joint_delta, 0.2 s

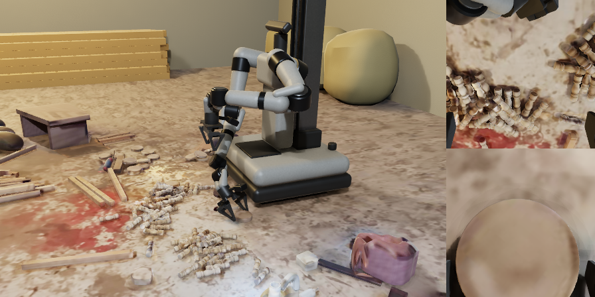R joints -9 -13 -53 -44 -38 -8 -54, 256 237 15, -38 58 -72, 84 55 -1, 89. L joints -29 65 -27 -125 -25 -53 -91, 364 189 323, 3 2 -100, -2 100 2, 90. Camera 833 1718 890, -30 -89 -34, -95 32 0

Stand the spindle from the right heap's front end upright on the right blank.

R493520481467526516495501 L500500500500500500500499
